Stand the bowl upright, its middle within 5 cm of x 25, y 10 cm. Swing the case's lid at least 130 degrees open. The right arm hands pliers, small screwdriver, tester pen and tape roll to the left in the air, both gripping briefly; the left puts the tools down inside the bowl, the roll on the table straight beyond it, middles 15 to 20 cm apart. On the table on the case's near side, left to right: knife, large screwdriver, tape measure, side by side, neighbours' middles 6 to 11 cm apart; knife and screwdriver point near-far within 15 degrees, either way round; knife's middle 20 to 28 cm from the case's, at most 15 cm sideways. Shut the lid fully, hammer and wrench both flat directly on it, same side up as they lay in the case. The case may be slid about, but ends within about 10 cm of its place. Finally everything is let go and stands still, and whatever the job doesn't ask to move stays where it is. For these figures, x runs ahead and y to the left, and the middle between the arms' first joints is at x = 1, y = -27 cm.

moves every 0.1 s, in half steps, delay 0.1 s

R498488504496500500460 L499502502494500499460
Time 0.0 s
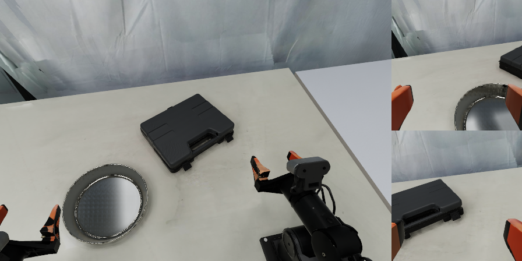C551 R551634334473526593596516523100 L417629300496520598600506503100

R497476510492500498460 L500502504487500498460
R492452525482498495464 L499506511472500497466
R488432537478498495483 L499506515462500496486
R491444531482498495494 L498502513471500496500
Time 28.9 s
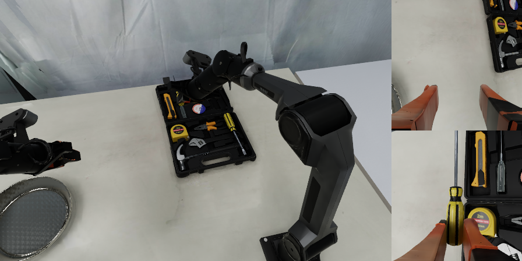C551 R491638386446579528584548526017 L430628330538579548588453506044

R466464431496496521490 L564478515499502472500
R470464424496496521490 L570478516498502470500
R468460414494496524490 L580472519498504465500
R473466430494496520490 L562478514499502472500
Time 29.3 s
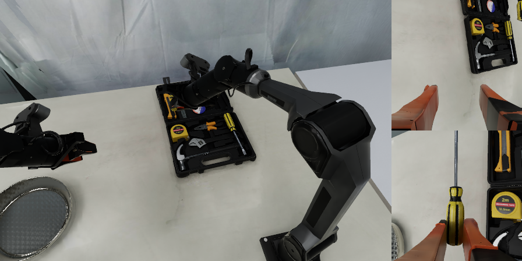C551 R487633375437574526578558525016 L440625333550573547581441505044

R475466426494496520490 L562476511497502471500
R479466419493498521490 L566474511495502470500
R480464409492498525490 L577470512495502466500
R482470426494498520490 L561476509496502473500
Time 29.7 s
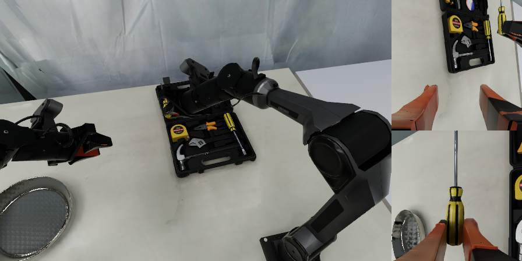C551 R484628364430568523571566522016 L449622335561565545572430505044

R487472426493498521490 L562476507496502473500
R492472419491500522490 L566474507494504472500
R494472407490500524490 L576470505492504467500
R494476425493498519490 L559474503493502474500
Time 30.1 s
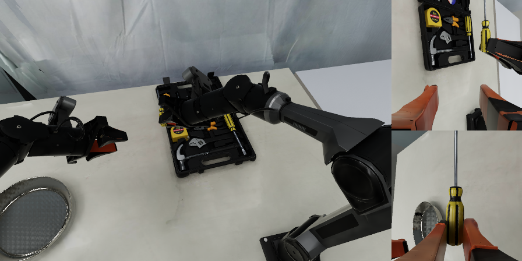C551 R482624353423560521564575518016 L459619337570558543561421506044

R498480429493500519490 L551478501494502477500
R502484431493500519490 L544480502495502479500
R505486433491500518490 L542480501496502482500
R504488439492500516490 L538482501495502484500
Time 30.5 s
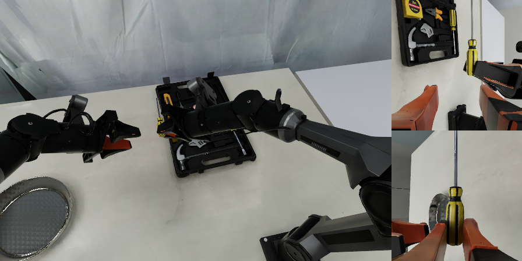C551 R483621343418554520556582513016 L467617337576551540552415508044

R502490447493500514490 L531484500497502485500
R502492456496500512490 L527486500497502487500
R501492462497498510490 L521488499498502490500
R501494467498498508490 L514490498499502493500
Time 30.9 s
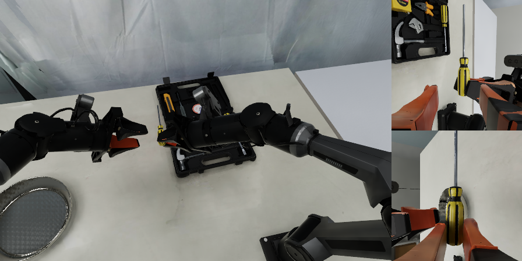C551 R483620336415549519551586508016 L471615337579547539547412509044

R503494468496498507490 L512492499
R503496468496498507490 L513492497
R503496468496498507490 L511492497
R501496471497498505490 L510492498
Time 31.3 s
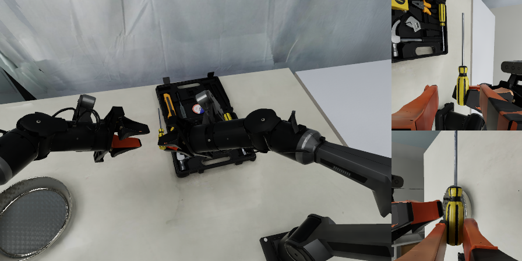C551 R484619333414547519549587506016 L472615337580546539546412510044

R500496478 L508492497
R499498484 L507492499
R498498486 L507492499
R498500486 L507494499
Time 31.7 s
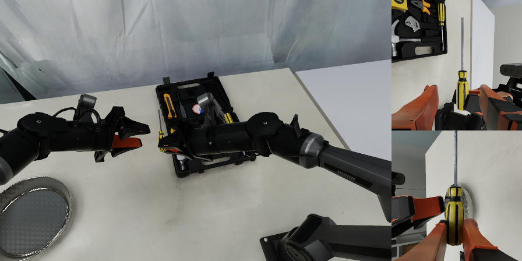C551 R484619332413546519548588506016 L472615337580545539546412509044

R499498488 L505496498
R499498493
R500498496
hold
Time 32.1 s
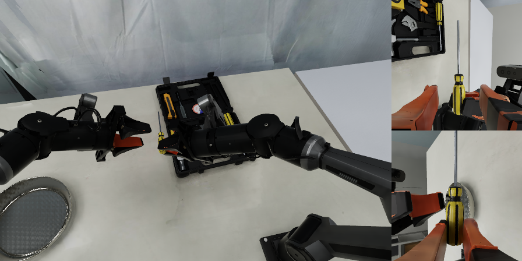C551 R484619330413545519547588506016 L473614337581545538545411509044

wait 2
L510506503
L520510506
L529516510
L527516514
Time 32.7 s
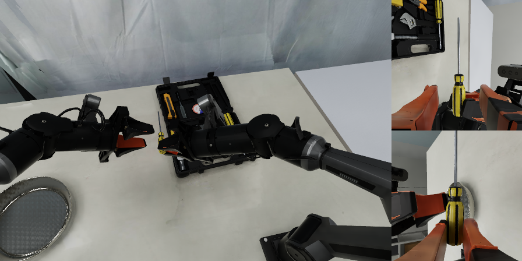C551 R484619330413545519547588506016 L475615337581545537544411510044

L524514515
L520510513
L513506509503500499500
L511506510
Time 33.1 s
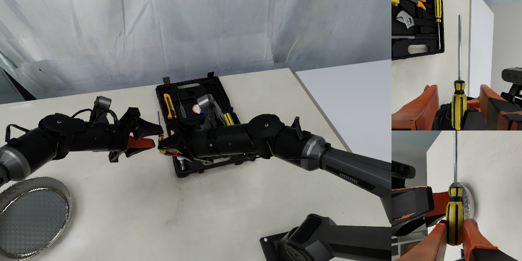C551 R484619330413545519547588506016 L480617339581545537544411510044

L511506510
L513508509
L512506508
L508504506
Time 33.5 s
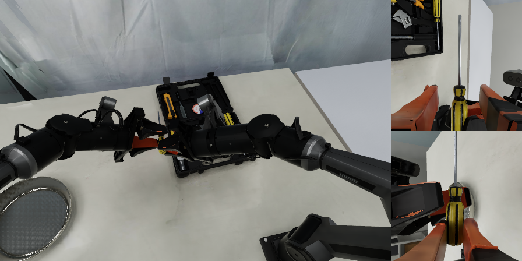C551 R484619330413545519547588506016 L482619340582544537543411510044

L504502506
L503502504
L501500503
hold
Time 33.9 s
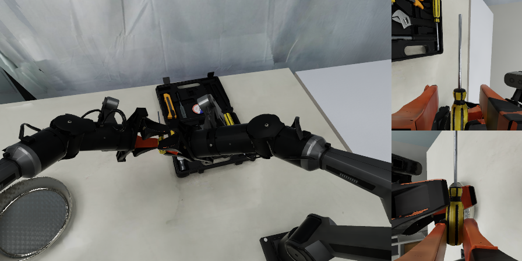C551 R484619330413545519547588506016 L483619341582544537543411510044

hold
hold
hold
L497500501502502501460
L497500501502500501460
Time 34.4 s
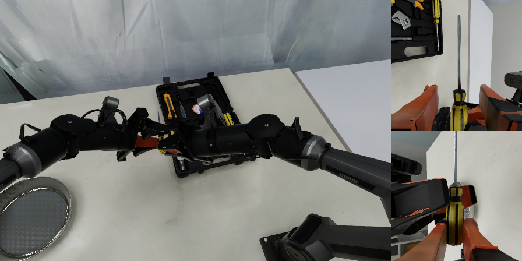C551 R484619330413545519547588506016 L483619341581544538544411510037

L500500500502500501470
L500500500500500500487
L498500499500500500487
L498500499500500500487
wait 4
R500502500500500500526
R500502500500500500526
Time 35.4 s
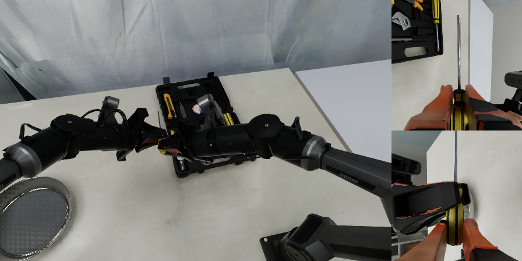C551 R484619330413545519547588506019 L483619341581544538544411509014

R503500499502498501520
R505498498
R521488498 L491496495
R537478499499498497500 L482490491
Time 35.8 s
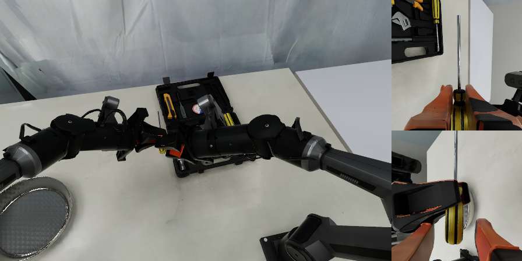C551 R485618330412545519547588507041 L483619341581544538544411509014

R523482525502494487475 L453494491498496508490
R501490550506488476475 L428498492497494514490
R491492549507490481486 L438502493497496514490
R485506560507492479500 L437514497495494518490
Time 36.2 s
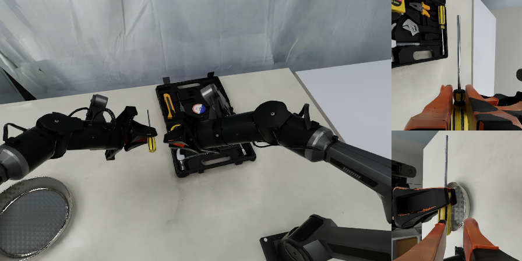C551 R487615334415550517552585512017 L475618341578547540547413510014

R480516569506492476500 L432524501495490522490
R474520581506492471500 L419532505493488526490
R483518563504494479500 L436526501496490521490
R488522563504496479500 L436526498493490521490
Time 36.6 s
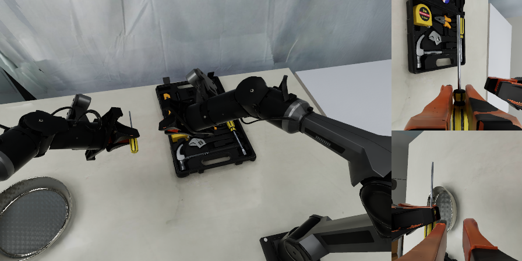C551 R484617344421559514561577519016 L464621342570556544556419514014

R488528571505496478500 L429528495493490523490
R486532585507496474500 L414532496493488526490
R492528568505498478500 L433526495494490520490
R497532566505500478500 L435526491493492521490
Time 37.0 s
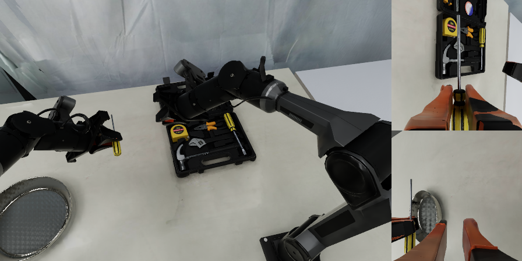C551 R481622355428568513569568524016 L453625342560565546565426519014

R499536572505500478500 L429528486491490522490
R498540582507500474500 L416532484490488524490
R500532565504500479500 L433526486493490519490
R505536565504502479500 L435528482492492520490
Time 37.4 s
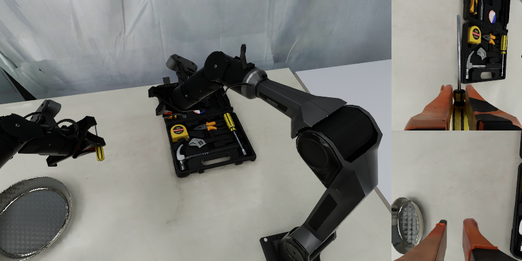C551 R480627365437576514576558528016 L441629341550573547572435525014

R506540571505502478500 L430530478491492522490
R507546582507504477500 L419534474488490523490
R508538567506504480500 L437526479491492518490
R512538565506504480500 L437528474491492518490
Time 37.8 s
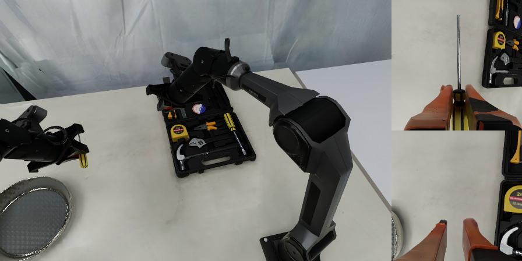C551 R479634375446582517582548530016 L430633338539580546577445531014

R514540570507504479500 L432532470490492520490
R517546581507506477500 L421536466488490523490
R518538565506506480500 L438528472490494520490
R521542565506506480500 L439528471490494520490
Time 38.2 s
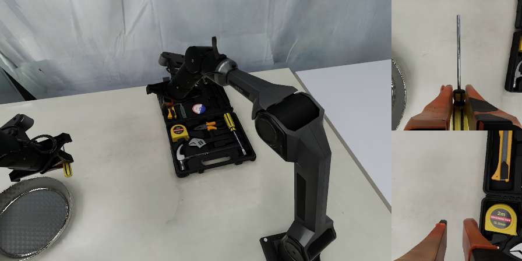C551 R480640385455587520587538532016 L420638333529586542581454537014

R522544567508508480500 L434530466492494520490
R523550577509508478500 L424536459489492521490
R524540562507508481500 L440526469493494519490
R527540561508508480500 L440528467493494519490
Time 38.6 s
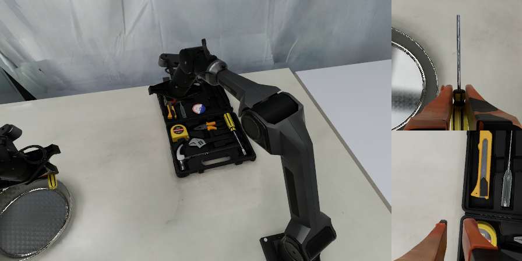C551 R482648395465591524591527532016 L410643328520590538583464542014

R529544567509510478500 L439530462490494520490
R533548576510510476500 L430536453488494523490
R528540559507510481500 L443528462490496520490
R530538551506510483500 L446530461491496518490
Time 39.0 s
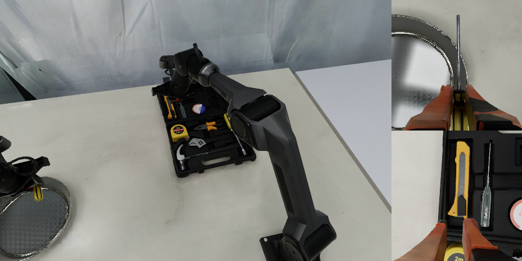C551 R485655404476593529594514531016 L401648322510594533585474547014

R532534552508510484500 L444534456488496519490
R532536557509510482500 L437540447485496520490
R530528547507508486500 L449532458489498517490
R525518531505508491500 L451536455488498514490
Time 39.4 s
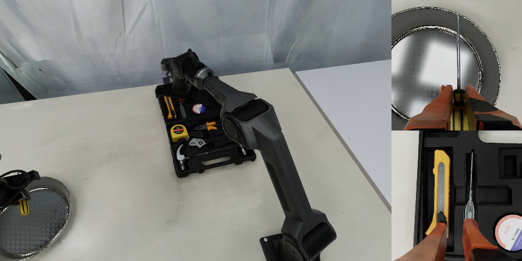C551 R488661411485593533595505529016 L393653315501596527585485550014

R519508519503506495500 L451542450486496515490
R514502516504506497500 L447548441483496516490
R511500514504506497500 L454558449486498515490
R511500513503506499500 L466562462490498511490
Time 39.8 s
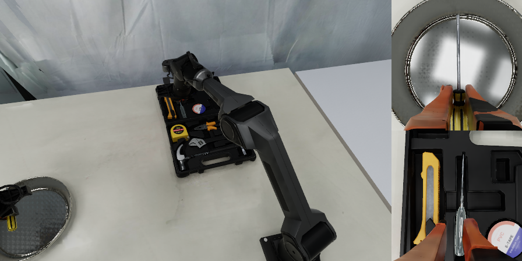C551 R490663413488593535596501529016 L386659307494598520585495552014

R511500510 L480546478495498506490
R509500509 L488542489
R509500509 L493542496
R509500509 L495544497
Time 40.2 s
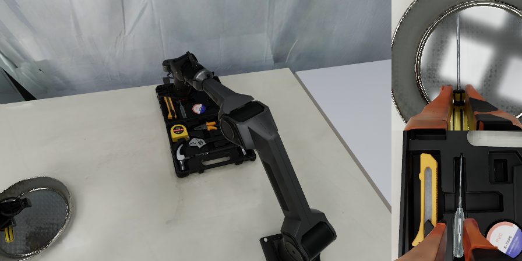C551 R490663413489593535596501528016 L383667303491598517586499552014

R505500507 L496532498
R504498505 L496526498
L497524496
L499524497
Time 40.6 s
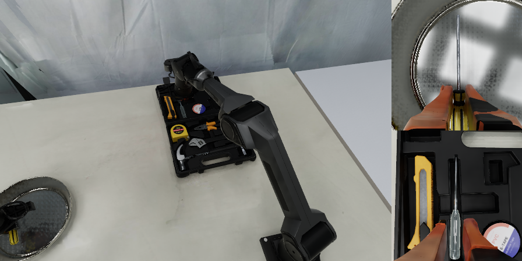C551 R491664414490593536597500526016 L383672303490598517585499552014

L499524497
L499524497
L499518497
L499516497
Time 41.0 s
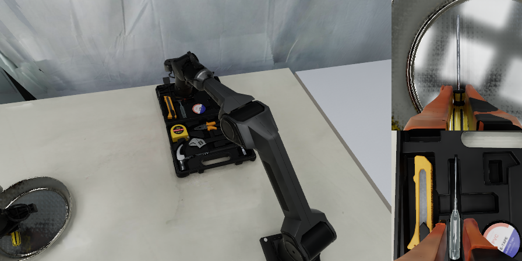C551 R491664414490593536597500526016 L383675303490598517585499552014

L499516497
L500512496
L502510496
L502506496
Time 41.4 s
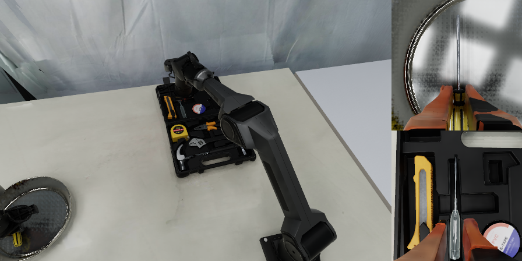C551 R491664414490593536597500526016 L382676303490598518585499552014

L502506496
L500506496
L500506496
L501504498500500500517
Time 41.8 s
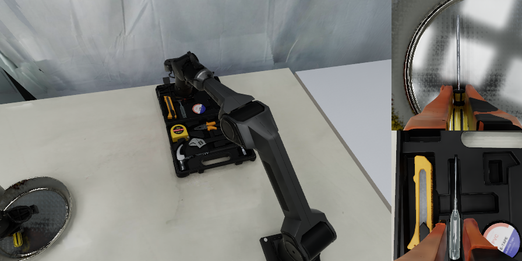C551 R491664414490593536597500526016 L383677303490598517585499552014

L501502498500500500517
L500502500500500500513
hold
hold
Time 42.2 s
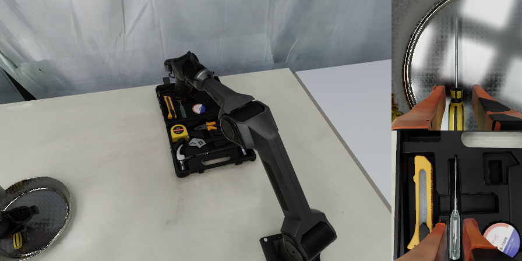C551 R491664414490593536597500526016 L383677303490598517585500552029

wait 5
R497510505 L500488500
R496520512 L498478499
R493542521 L500452500
R493562530 L499428502
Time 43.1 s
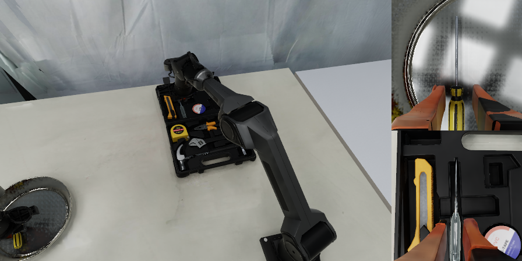C551 R491664415489593536597501526016 L383676302490598517585500552029

R494560524 L499418502
R497548514 L500422500
R497532505 L501434498
R495520504 L500448500
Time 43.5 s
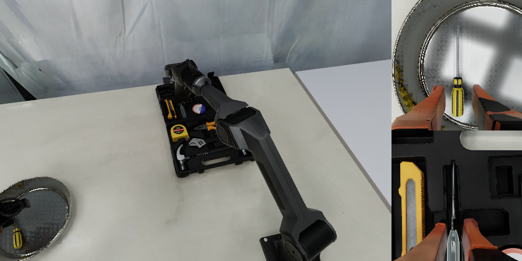C551 R490673419490593536597501525016 L382665303489598517585500552029

R496516503 L502456501
R497516501 L502462501
R497516501 L501466503
R497516501 L501468503
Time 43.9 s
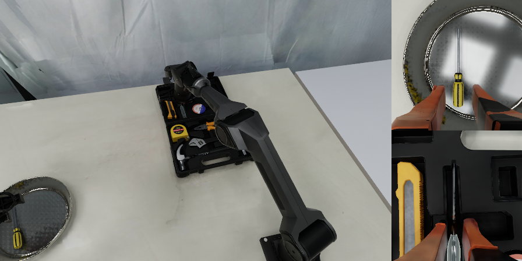C551 R490674420490593536597501525016 L382659302490598516585500552029

R497514501 L499470502
R499514502 L501472503
R499512502 L501476503
R499512502 L501482503
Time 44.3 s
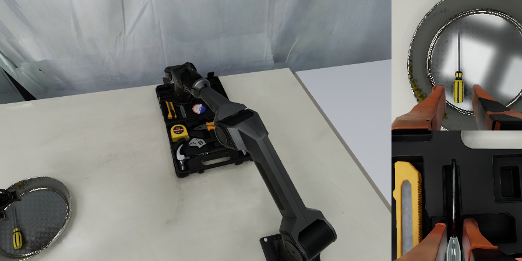C551 R490675420490593536597501525016 L382656302490598516585501552029

R496514503 L501484503
R496514503 L501486503
R498512499 L501488503
R499512497 L501488503
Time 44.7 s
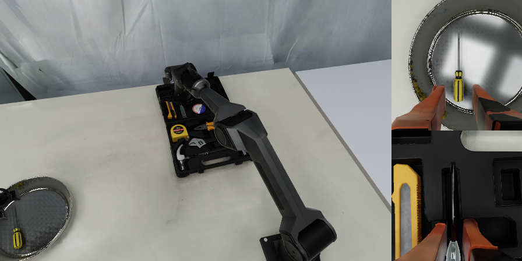C551 R490676421490592537597501525016 L382655302490598516585501552029

R499512497 L501488503
R499512497 L499492502
R499512497 L499496502
R498512499
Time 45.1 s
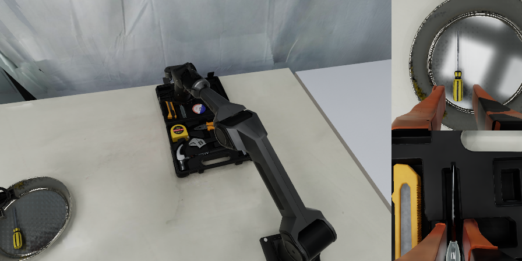C551 R490676421490592537597500525016 L382654303490598517585500552029

R498510499
R498510499498500499483
R499508497498500499483
R501508498499500497495
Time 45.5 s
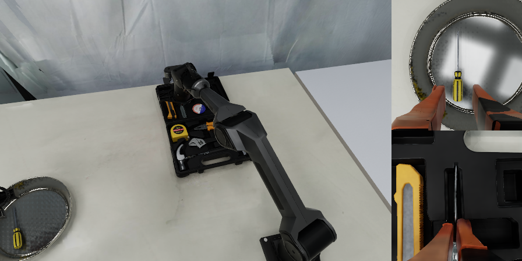C551 R489676421489592537597501526004 L382653303490598517585500552029

R501508498
R501508498
R501506498
R501506498
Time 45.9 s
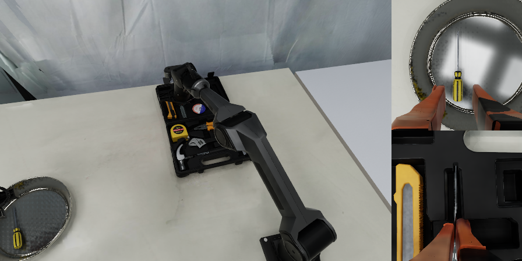C551 R489676421489593536597501526003 L382653303490598517585500552029

R501506498
R501506498
R501506498
R501508498
R501508498
R501506498
R501506498
R501506498
R501506498
R501504498
R501500498
R500492500502500501497
R499484502
R498472504505500503497
R497458505507500504497
